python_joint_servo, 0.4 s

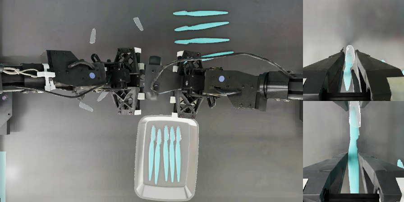R joints -6 12 27 1 31 -2, 37 -46 49, 2 34 -94, 100 -8 0, 9. L joints 6 14 26 -5 26 -170, 42 22 47, 0 -41 -91, 100 1 0, 12. Camera -12 -9 870, 1 2 -100, 1 -100 -2
right.servo_j([-0.099, 0.216, 0.468, 0.025, 0.538, -0.032])
right.gripper.move(0.009)
left.servo_j([0.111, 0.242, 0.457, -0.093, 0.458, -2.959])
left.gripper.move(0.012)

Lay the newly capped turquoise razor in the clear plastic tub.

right.servo_j([-0.094, 0.251, 0.403, 0.014, 0.587, -0.013])
right.gripper.move(0.000)
left.servo_j([0.111, 0.242, 0.457, -0.093, 0.459, -2.959])
left.gripper.move(0.000)
